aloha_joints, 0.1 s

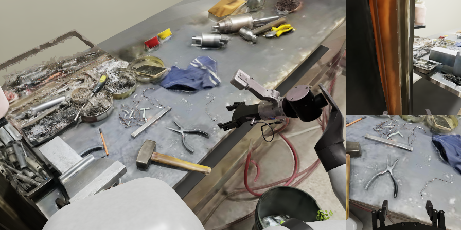R joints -26 62 41 -102 29 39 58, 428 -427 114, 66 39 -65, 58 -81 11, 71. L joints 64 23 -67 -120 -51 12 -56, 250 436 131, 89 -35 -28, -37 -93 1, 71. Camera -43 -10 795, 61 -29 -74, -44 -90 -1
[1.122, 0.404, -1.178, -2.090, -0.892, 0.211, -0.982, 1.00, -0.447, 1.085, 0.712, -1.781, 0.499, 0.676, 1.006, 1.00]

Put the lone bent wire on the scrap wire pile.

[1.122, 0.404, -1.178, -2.090, -0.892, 0.211, -0.982, 1.00, -0.418, 1.127, 0.659, -1.741, 0.511, 0.642, 1.003, 1.00]
